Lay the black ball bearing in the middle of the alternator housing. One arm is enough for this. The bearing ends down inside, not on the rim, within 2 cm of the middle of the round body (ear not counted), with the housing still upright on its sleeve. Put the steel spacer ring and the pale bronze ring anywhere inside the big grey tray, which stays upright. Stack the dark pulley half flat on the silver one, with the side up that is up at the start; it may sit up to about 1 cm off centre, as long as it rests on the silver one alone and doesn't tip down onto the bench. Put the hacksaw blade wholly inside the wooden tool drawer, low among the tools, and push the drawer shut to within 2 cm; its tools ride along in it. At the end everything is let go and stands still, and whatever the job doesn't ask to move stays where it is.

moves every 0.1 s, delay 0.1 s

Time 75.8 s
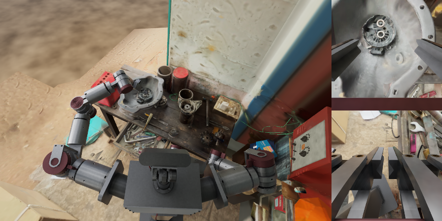C557 R468807338448581527545500589007e574757315 L465743448522587543589500454082e396684375

R502512502e505500510
R504507508501501499500
R506504511500503499500
R507503513500504499500
R508504513500504499500
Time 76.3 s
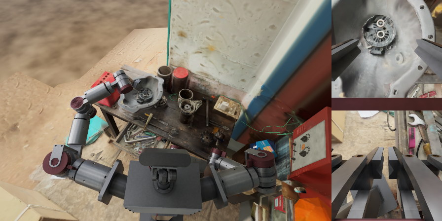C557 R470812341449582528548500588007e576757318 L465743448522587543589500454082e396684375

R508504512500504499500
R509504514501504499500e503498510
R507504510e503497511
R507502511500502498500
R508500512500504498500
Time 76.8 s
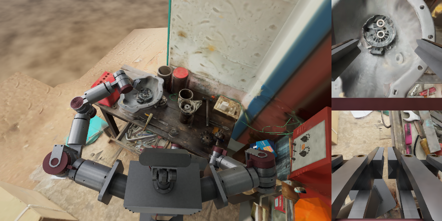C557 R473813346452582531552499585006e578757320 L465743448522587543589500454082e396684375

R509500514500505499500
R508500514500504499500
R509500514500504499500
R509500513500504499500
R508501513500504498500
